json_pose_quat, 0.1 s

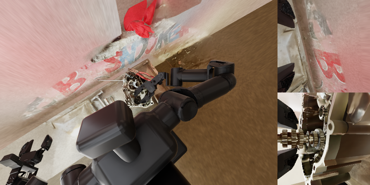R 180 -175 129, 1 85 -53, -100 2 1, 47. L 371 442 228, 74 -31 -59, -38 -92 1, 82. Camera 48 -71 1009, 18 -15 -97, -64 -77 0
{"right": {"position": [0.180, -0.175, 0.129], "rotation": [0.346, -0.610, 0.625, 0.342], "gripper": 0.047}, "left": {"position": [0.371, 0.442, 0.228], "rotation": [0.090, 0.875, -0.171, 0.443], "gripper": 0.082}}

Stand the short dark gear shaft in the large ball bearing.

{"right": {"position": [0.179, -0.175, 0.119], "rotation": [0.344, -0.611, 0.626, 0.342], "gripper": 0.003}}
